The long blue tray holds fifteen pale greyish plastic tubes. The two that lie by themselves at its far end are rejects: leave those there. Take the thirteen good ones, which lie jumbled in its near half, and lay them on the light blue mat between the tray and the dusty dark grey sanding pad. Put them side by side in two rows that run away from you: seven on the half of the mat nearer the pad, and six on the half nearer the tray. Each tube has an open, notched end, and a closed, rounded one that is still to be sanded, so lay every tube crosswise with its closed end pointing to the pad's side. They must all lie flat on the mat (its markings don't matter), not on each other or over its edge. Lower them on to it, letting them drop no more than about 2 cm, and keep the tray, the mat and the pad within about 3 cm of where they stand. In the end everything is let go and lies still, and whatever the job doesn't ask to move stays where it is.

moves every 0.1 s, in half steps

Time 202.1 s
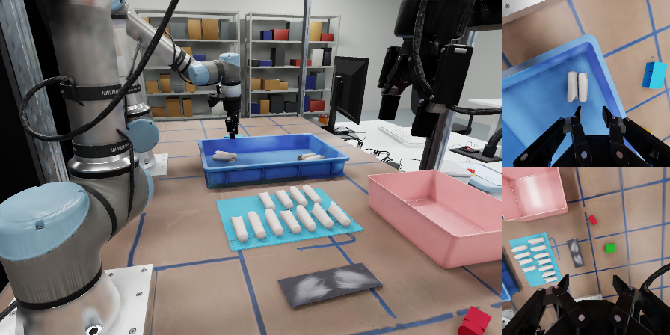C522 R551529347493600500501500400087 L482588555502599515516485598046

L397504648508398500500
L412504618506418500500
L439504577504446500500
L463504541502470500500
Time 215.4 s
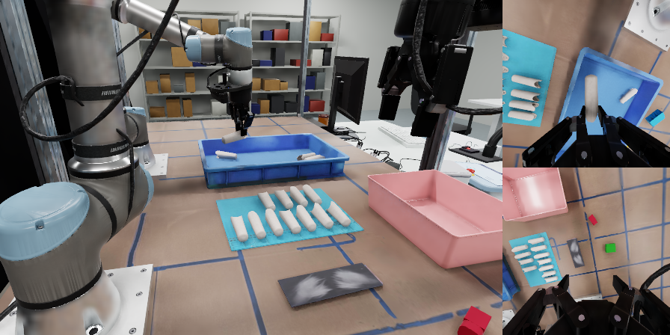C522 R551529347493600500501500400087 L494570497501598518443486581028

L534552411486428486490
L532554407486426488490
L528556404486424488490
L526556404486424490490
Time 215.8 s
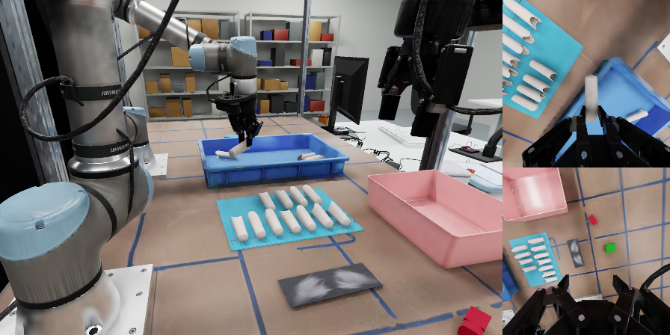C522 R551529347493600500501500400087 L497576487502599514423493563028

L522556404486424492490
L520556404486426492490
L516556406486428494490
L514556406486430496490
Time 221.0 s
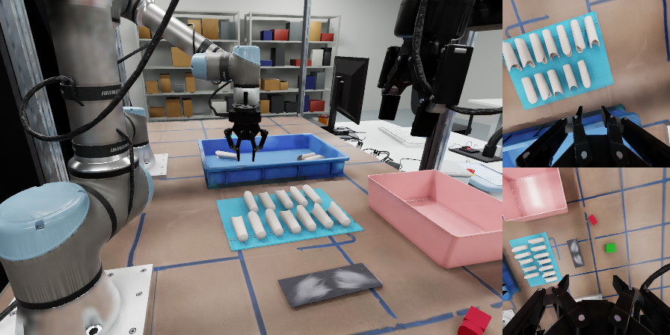C522 R551529347493600500501500400087 L498583466500600497400500504041

L500488506
L500492502
L500496502
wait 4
L502498506500504500500
L504500512500506500500
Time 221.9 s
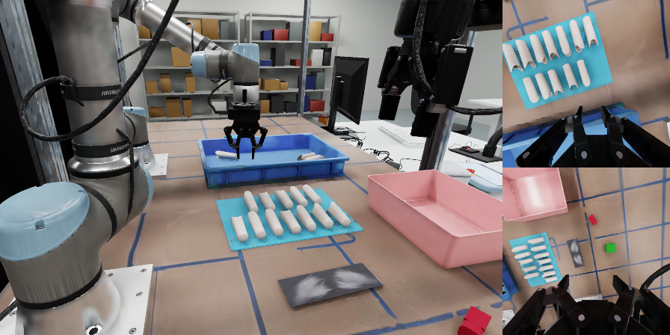C522 R551529347493600500501500400087 L498581467500600497400500505041

L506500522500512500500
L507502532500516500500
L507502542500522500500
L509504550500526500500
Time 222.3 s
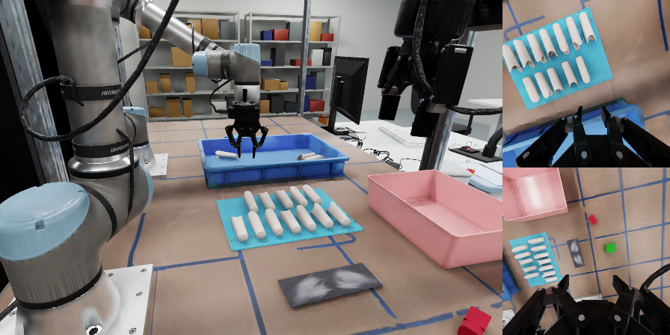C522 R551529347493600500501500400087 L498581470500600497401500510041

L509504560500532498500
L509506568500536498500
L509506576500540498500
L509506582500544498500
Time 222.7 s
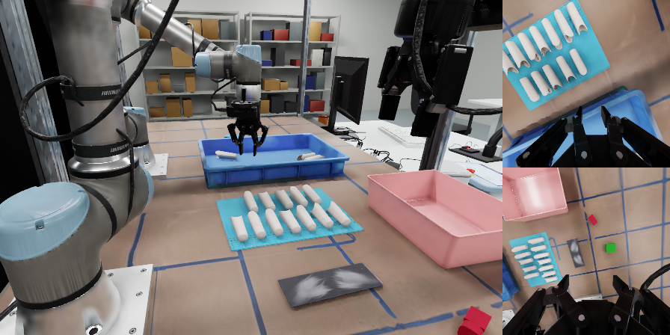C522 R551529347493600500501500400087 L499582477500600497403501524041

L506506590500548498500
L504508594502550498500
L502508600502554498500
L500508604502556498500
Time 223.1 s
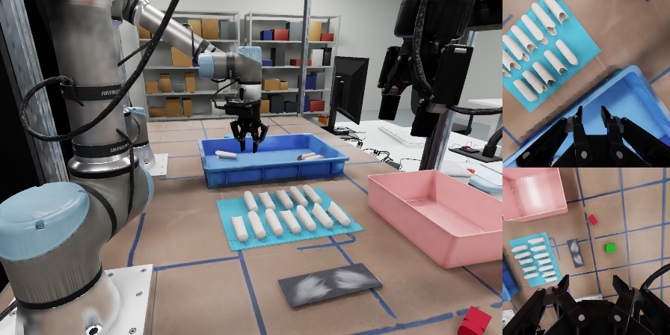C522 R551529347493600500501500400087 L500583490500600497411501545041

L498508606502558498500
L494510610502560498500
L490510610502562498500
L486510612502562498500
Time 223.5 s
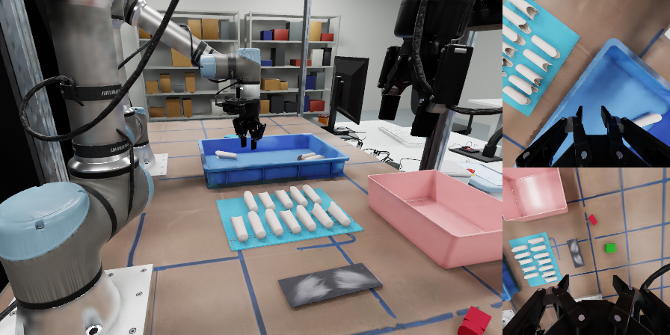C522 R551529347493600500501500400087 L499584503500600498425501566041

L482510612502564498500
L480510610500564498500
L476512610500564498500
L474512606500564498500
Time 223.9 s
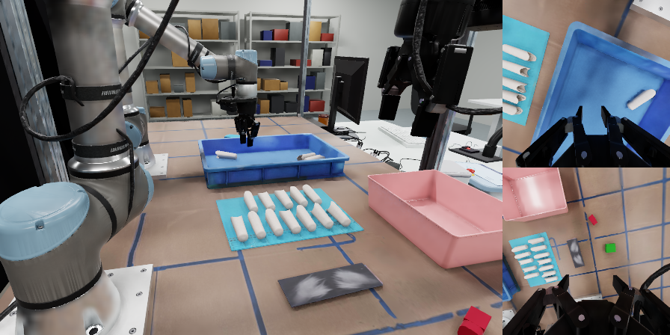C522 R551529347493600500501500400087 L497585514500600499442501581041

L470512603502562500500
L468510599502562500500
L466510595502560500500
L464510593502560500500
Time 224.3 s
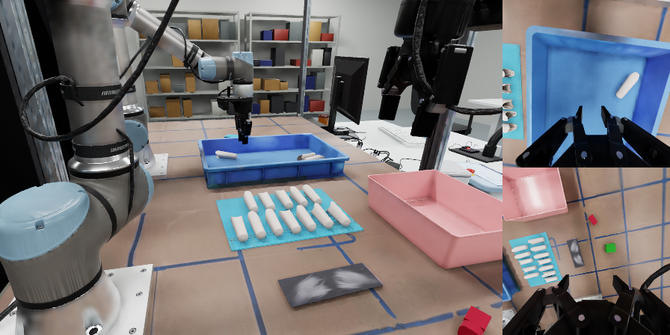C522 R551529347493600500501500400087 L493587528500600499468501595041

L464510587502558500500
L463510583502556500500
L463510577500552500500
L465510571500550500500
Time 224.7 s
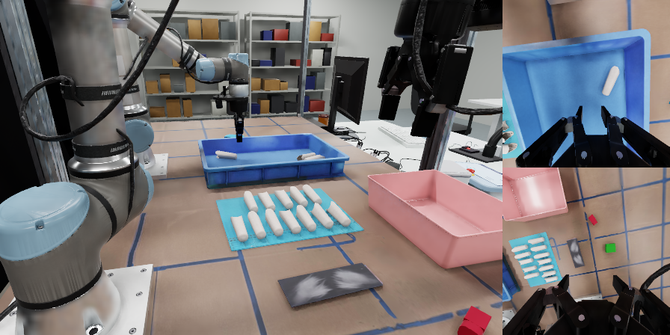C522 R551529347493600500501500400087 L489588538500600500491500600041

L465510565500546500500
L467508557500542500500
L469508551500538500500
L473506546500534500500
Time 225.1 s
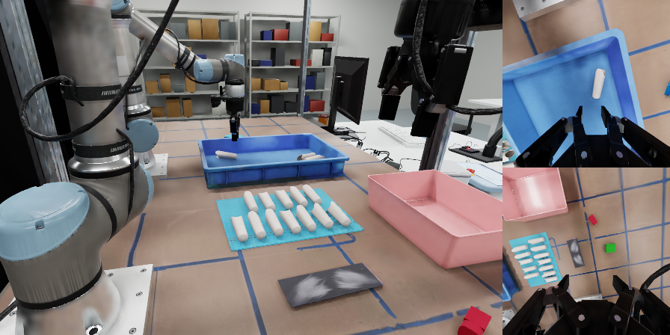C522 R551529347493600500501500400087 L485589545500600500509500600041

L475506540500530500500
L479504534502526500500
L484504526502520500500
L490502518502514500500
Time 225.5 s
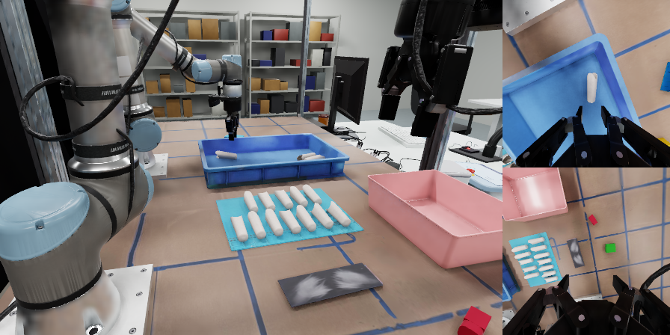C522 R551529347493600500501500400087 L482590550500600500520500598041

L494502512500508500500
L496502506
L498500504
hold
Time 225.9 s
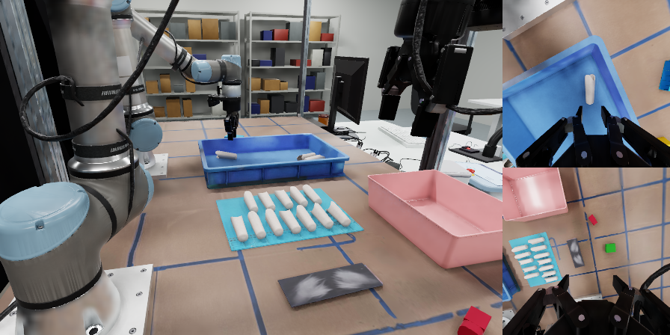C522 R551529347493600500501500400087 L481590551500600500523500597041

hold
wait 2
L502512500
L502524500
L502536500
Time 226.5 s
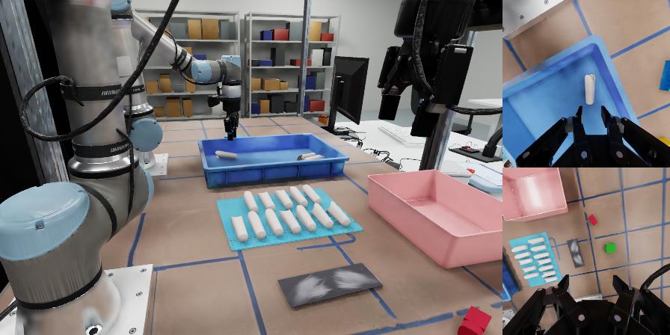C522 R551529347493600500501500400087 L481591551500600500523500597041

L500546498
L500550498
L500552498
L500552498
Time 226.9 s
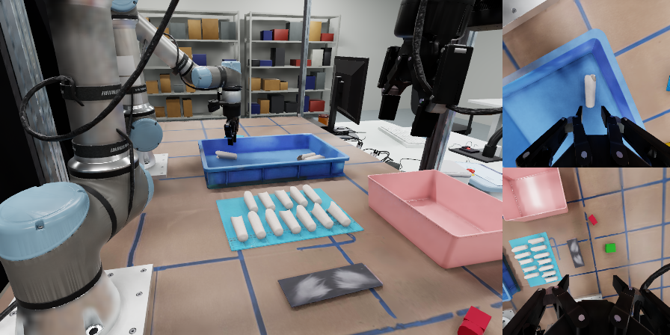C522 R551529347493600500501500400087 L481595551500600500523500597041

L500552498
L500542498
L500542498
L500542498
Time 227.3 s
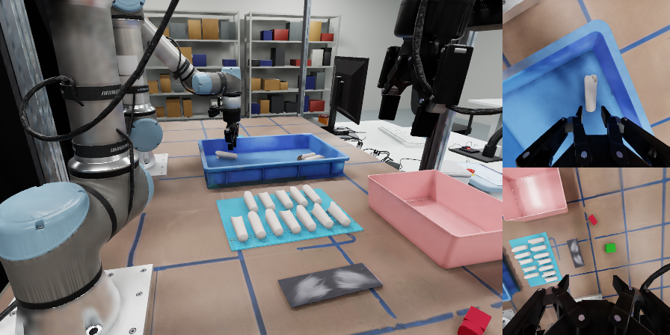C522 R551529347493600500501500400087 L481602551500600500523500597041

L500546498
L500548500
L500550500
L500550500
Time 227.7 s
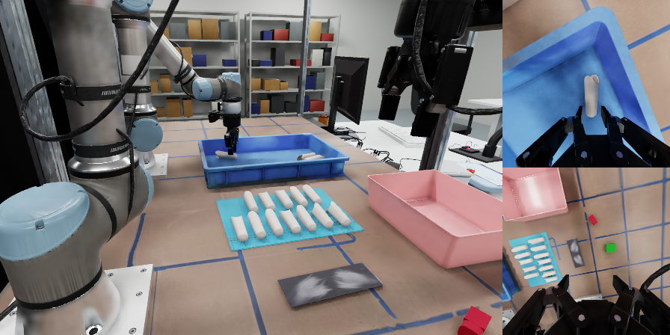C522 R551529347493600500501500400087 L481607551500600500523500597041

L500538500500500500460
L500528498500500500460
L500516498500500500460
L500510498
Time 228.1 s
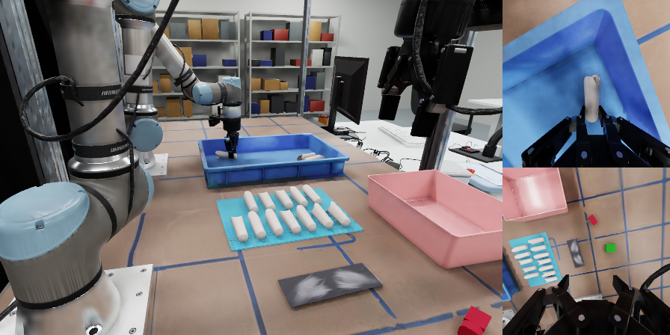C522 R551529347493600500501500400087 L481610551500600500523500597029

L502506500500500500471
L500502498500500500474
L500502498500500500475
L500502498500500500475
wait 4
L500468498
L500432498
L500408498
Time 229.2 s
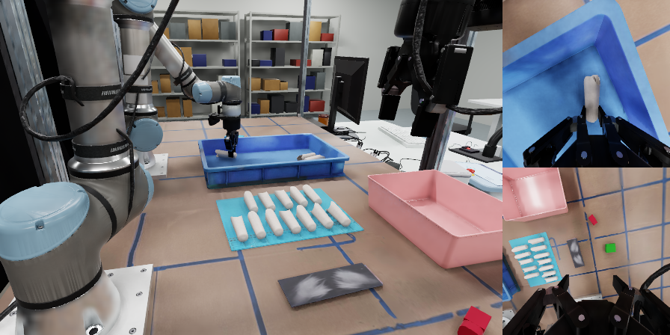C522 R551529347493600500501500400087 L481608551500600500523500597026

L502394500
L502392500
L502392500
L504386474
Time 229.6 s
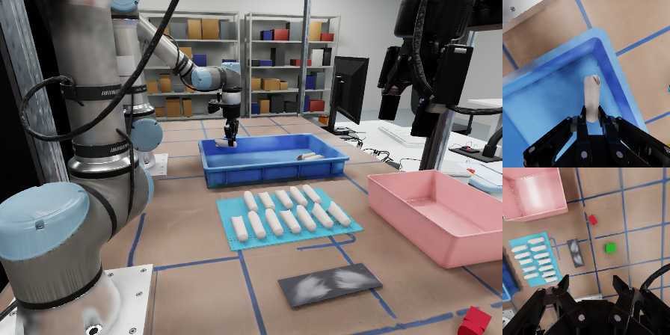C522 R551529347493600500501500400087 L481595551500600500523500597026

L507380446
L509376422
L512372404
L512370396
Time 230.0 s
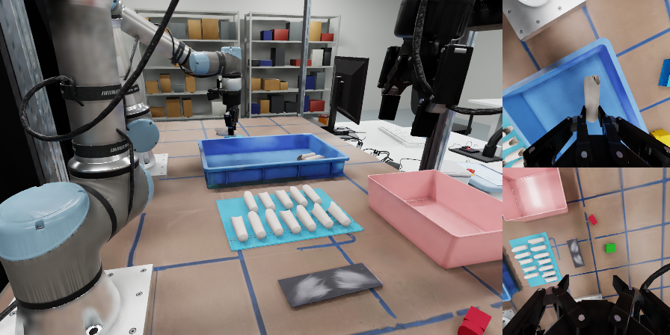C522 R551529347493600500501500400087 L482581543500600500523500597026

L512368392
L512368390
L512368390
L510400416
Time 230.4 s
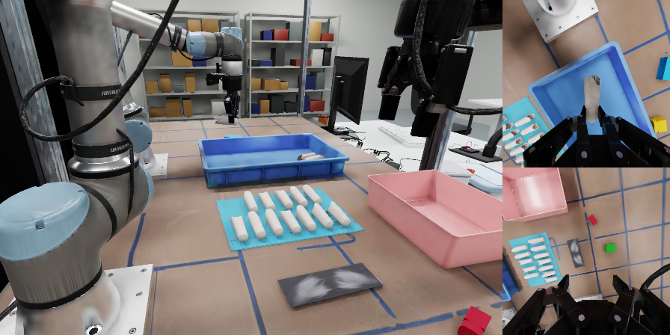C522 R551529347493600500501500400087 L484565530500600500523500597026

L507430442
L503460466
L502478484
L502488492
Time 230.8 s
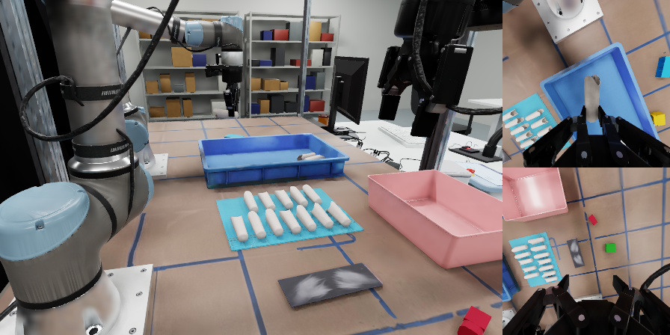C522 R551529347493600500501500400087 L484559525500600500523500597026

L502494496
L502496498
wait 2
L508502490500504500490
L527516462500518500490
L553536419500538500490
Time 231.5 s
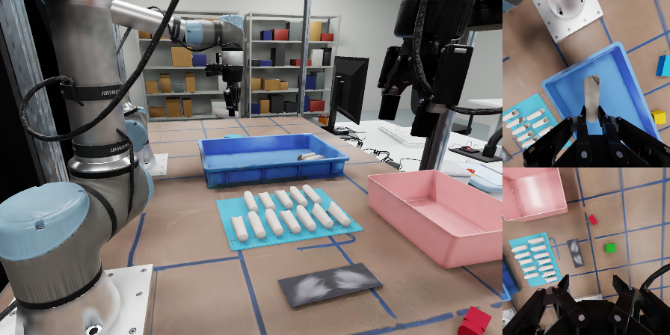C522 R551529347493600500501500400087 L485559523500600500525500597026

L578562361502562500490
L594590298502586502490
L577578325502572502490
L570600279502584502490
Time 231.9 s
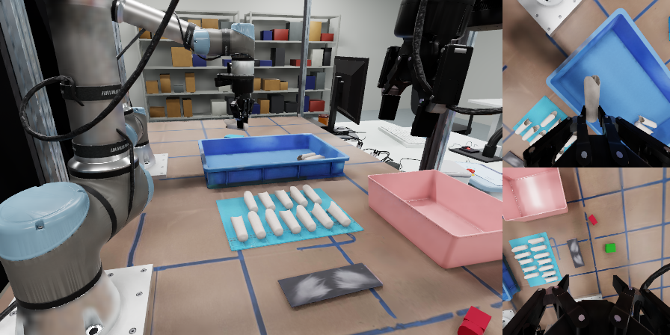C522 R551529347493600500501500400087 L495567504499600501552500586026

L551620239502594502490
L534600283502576500490
L513620246502586502490
L501590312502562500490
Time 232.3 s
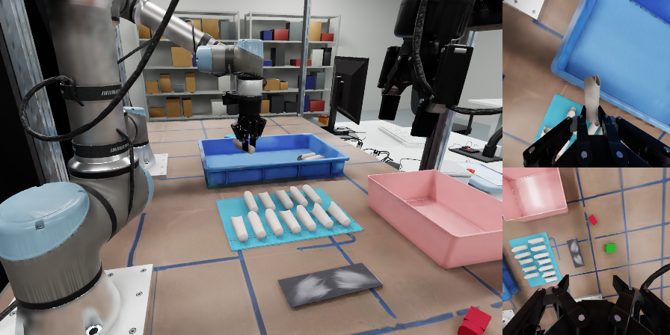C522 R551529347493600500501500400087 L500580476499600502578500563026

L482606284502570502490
L462614273502572502490
L463594317500558502490
L453592325500556500490
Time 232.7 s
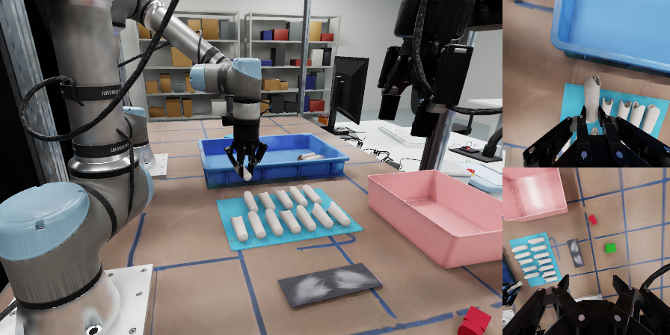C522 R551529347493600500501500400087 L497592451499600503592500539026

L458574365500542500490
L468552405500530500490
L479534442500518500490
L489520468500510500490
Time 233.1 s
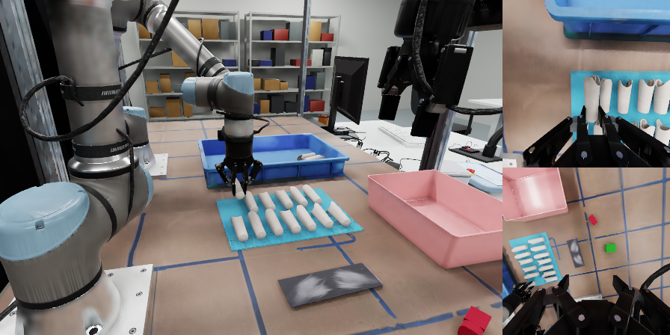C522 R551529347493600500501500400087 L493599438499600503597500526026

L494510486
L498506494
L500504496
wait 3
L500514500
L500526500
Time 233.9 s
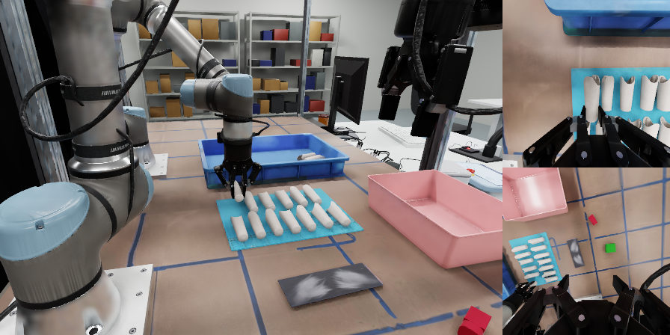C522 R551529347493600500501500400087 L493600437499600503597500525026

L498538500
L496546500
L496550500
L496552500
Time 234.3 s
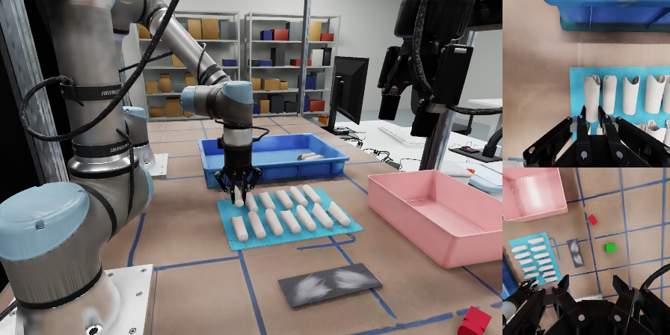C522 R551529347493600500501500400087 L493604437500600502597500525026

L496548500
L496536502498500500514
L498524502498500500506
L498514502498500500506
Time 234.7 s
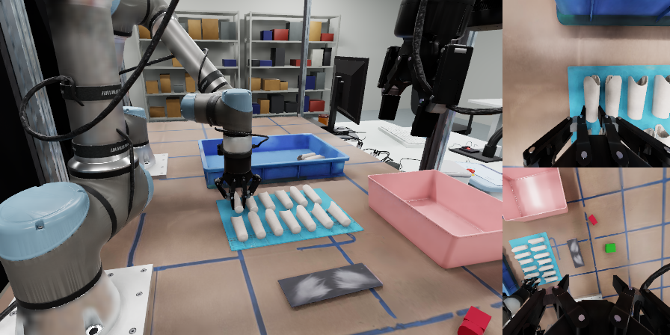C522 R551529347493600500501500400087 L492609437500600502597500524027

L498508502500500500506
L498504502
L498504502
L498502502
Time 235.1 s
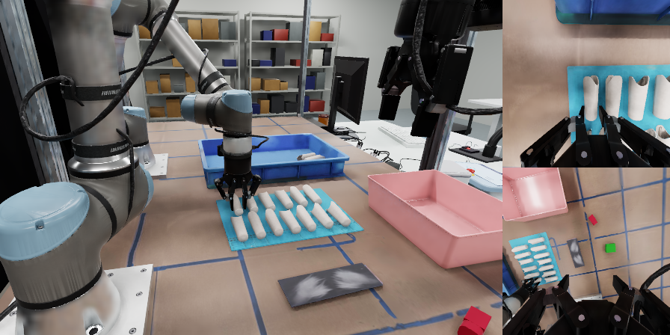C522 R551529347493600500501500400087 L492609437500600502597500524032

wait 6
L498464502
L498426502
L508392524
L517366546
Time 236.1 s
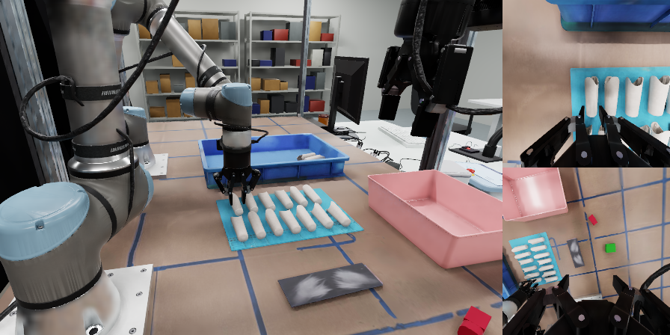C522 R551529347493600500501500400087 L492603438499600503597500524032

L525358574498500500540
L530356595498500500540
L525388578498500500540
L519422556498500498540
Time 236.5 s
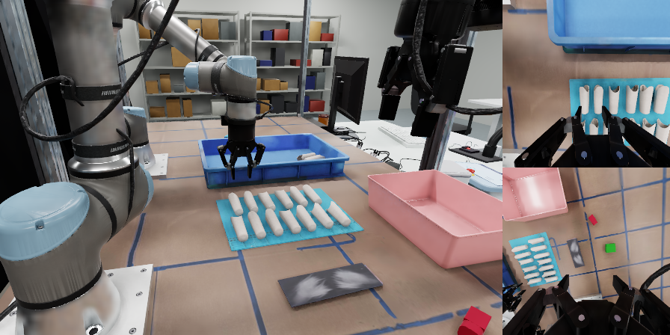C522 R551529347493600500501500400087 L495588447499600502597501524051

L511454532500500498540
L508474516500500498530
L506486508500500498516
L506490504500500498516
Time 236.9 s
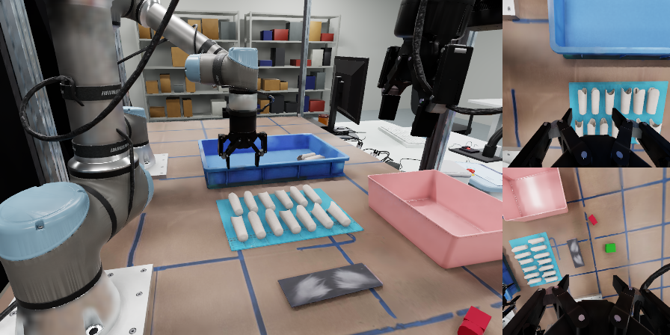C522 R551529347493600500501500400087 L495584450499600502597500524084

L504492502500500498507
L504494502
L504494502
L504494500
L504494500
L504494500
L504494500
L504494500
L504496500
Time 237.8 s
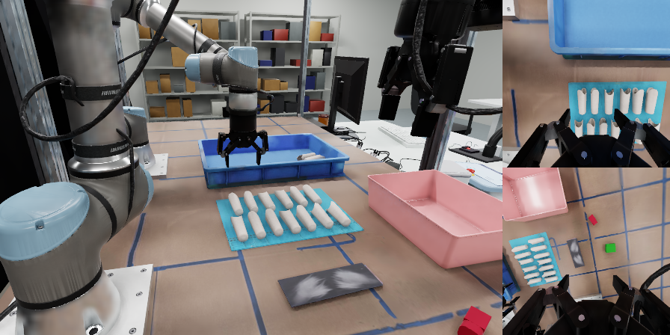C522 R551529347493600500501500400087 L496584450499600502597500524088

L502496500
hold
hold
hold
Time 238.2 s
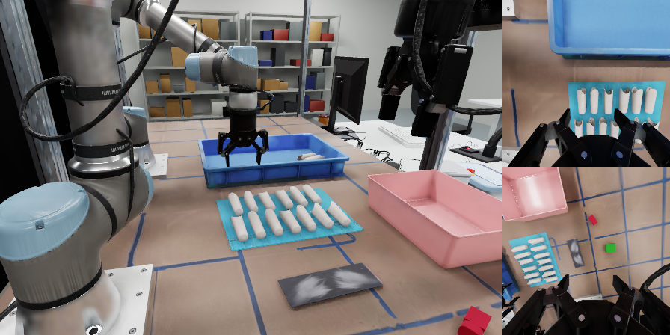C522 R551529347493600500501500400087 L496583450500600502597500524088

hold
hold
hold
hold
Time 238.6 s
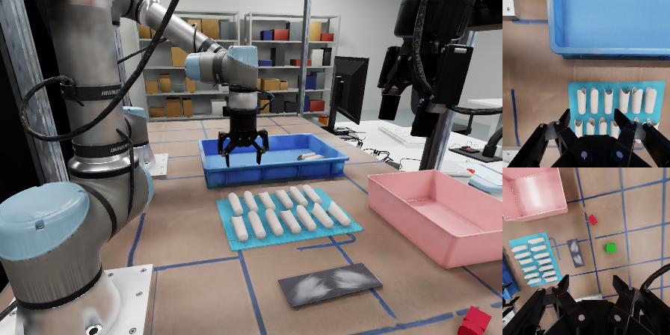C522 R551529347493600500501500400087 L496583450500600502597500524088

done
